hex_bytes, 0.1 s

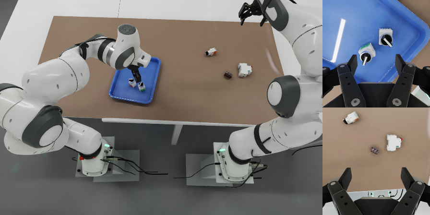R 431 677 717, 2 100 -1, 99 -2 -11, 88. L -141 899 567, -3 100 0, 38 1 -93, 66. Camera 1022, 0 92 39, 100 0 0

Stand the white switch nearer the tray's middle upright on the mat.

80080080080080080000081681D8238027FE80D3D6
